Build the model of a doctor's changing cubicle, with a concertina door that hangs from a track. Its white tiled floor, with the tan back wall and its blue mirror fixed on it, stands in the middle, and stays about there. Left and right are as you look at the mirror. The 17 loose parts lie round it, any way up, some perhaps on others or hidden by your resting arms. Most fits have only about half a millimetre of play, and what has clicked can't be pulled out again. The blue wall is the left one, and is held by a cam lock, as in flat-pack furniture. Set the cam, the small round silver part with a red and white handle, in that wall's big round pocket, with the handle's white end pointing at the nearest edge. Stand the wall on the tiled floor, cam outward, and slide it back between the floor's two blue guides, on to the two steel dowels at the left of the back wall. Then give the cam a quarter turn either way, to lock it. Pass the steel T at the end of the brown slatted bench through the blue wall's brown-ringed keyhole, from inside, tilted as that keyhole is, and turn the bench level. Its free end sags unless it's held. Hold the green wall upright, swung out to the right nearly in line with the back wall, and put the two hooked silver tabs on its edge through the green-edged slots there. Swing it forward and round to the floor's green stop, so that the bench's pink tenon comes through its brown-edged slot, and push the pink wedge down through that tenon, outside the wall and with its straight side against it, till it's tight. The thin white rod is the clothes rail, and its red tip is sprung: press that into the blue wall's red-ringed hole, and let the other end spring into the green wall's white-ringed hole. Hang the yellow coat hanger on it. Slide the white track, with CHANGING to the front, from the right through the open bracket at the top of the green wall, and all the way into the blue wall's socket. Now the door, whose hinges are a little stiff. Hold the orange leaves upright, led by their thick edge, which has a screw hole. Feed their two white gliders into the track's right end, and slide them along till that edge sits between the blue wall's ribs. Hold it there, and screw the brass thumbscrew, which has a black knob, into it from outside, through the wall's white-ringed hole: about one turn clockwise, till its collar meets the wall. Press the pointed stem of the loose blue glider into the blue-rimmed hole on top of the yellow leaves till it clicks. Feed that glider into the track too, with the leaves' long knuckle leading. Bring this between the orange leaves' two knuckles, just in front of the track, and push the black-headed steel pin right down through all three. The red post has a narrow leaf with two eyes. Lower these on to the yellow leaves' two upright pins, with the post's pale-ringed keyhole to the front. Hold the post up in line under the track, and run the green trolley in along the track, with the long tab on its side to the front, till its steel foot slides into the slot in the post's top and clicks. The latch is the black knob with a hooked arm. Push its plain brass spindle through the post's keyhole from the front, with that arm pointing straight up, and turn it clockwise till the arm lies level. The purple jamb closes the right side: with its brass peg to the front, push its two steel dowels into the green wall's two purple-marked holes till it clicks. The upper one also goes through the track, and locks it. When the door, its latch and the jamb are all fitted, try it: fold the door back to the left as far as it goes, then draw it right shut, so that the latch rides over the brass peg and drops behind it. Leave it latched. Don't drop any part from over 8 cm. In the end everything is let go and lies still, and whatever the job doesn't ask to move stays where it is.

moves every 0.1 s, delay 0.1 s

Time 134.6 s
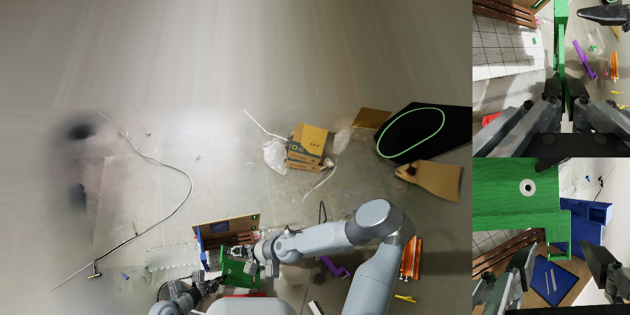C560 R487828331429570511429429500051e597703320 L484838314564557552570430490005e373747232

R527482503496506499494
R531489509492513498494
R534492513491516497495
R533492512492516497500
R520494508495510499500
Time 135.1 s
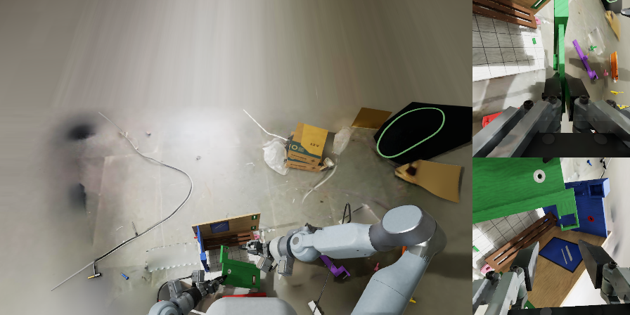C560 R503821335435574517430433523046e608695312 L484838314564557552570430490005e373747232

R520494507495509499500
R528493510492512498500
R523494509494510498500
R523493509495510498500
R529492509493512498500
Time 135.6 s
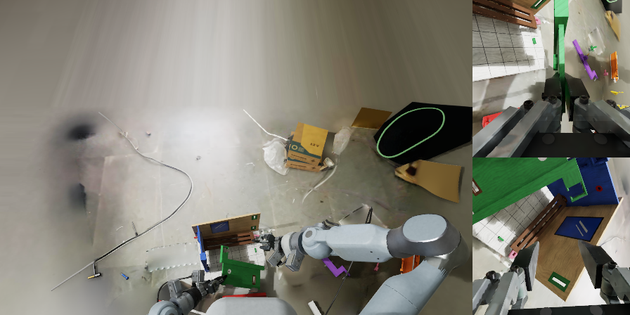C560 R514819339440577520434438542046e616691304 L484838314564557552570430490005e373747232

R525493509495510498500
R524492509495510499500
R529492509493512499500
R526493510494510498500
R527492511494510498500
